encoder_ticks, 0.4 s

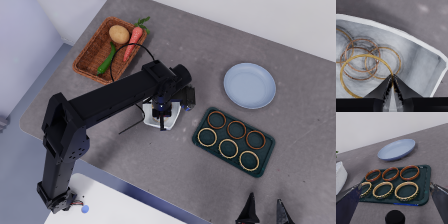R joints 6 0 0 -10 -10 17, 232 -249 138, 95 27 -18, 20 -93 -32, 88. L joints -25 124 103 -69 -2 39, 378 127 68, 0 2 -100, -90 -43 -1, 3. Camera 133 -7 784, 33 15 -93, 39 -92 0
2112,2048,2048,1938,1938,2241,88,1769,3463,3218,1266,2025,2486,3

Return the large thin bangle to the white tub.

2112,2048,2048,1938,1938,2241,88,1772,3494,3178,1341,2021,2498,0
